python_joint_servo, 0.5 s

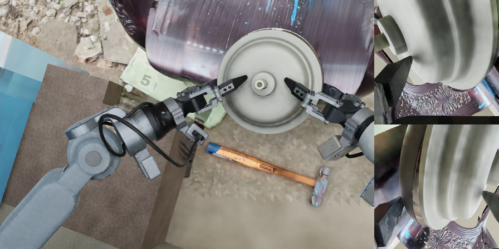R joints -75 34 15 99 -84 26 12, 453 -204 290, 61 67 -42, -9 59 80, 89. L joints 54 -61 11 -98 91 -22 9, 464 -82 286, 51 -77 -38, 17 52 -84, 87. Camera 304 -200 1071, 9 26 -96, 2 -97 -26
right.servo_j([-1.312, 0.601, 0.259, 1.730, -1.459, 0.459, 0.214])
right.gripper.move(0.089)
left.servo_j([0.946, -1.063, 0.186, -1.716, 1.592, -0.384, 0.157])
left.gripper.move(0.087)

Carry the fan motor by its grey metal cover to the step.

right.servo_j([-1.313, 0.604, 0.274, 1.747, -1.445, 0.452, 0.222])
right.gripper.move(0.065)
left.servo_j([0.941, -1.068, 0.178, -1.732, 1.583, -0.382, 0.155])
left.gripper.move(0.065)
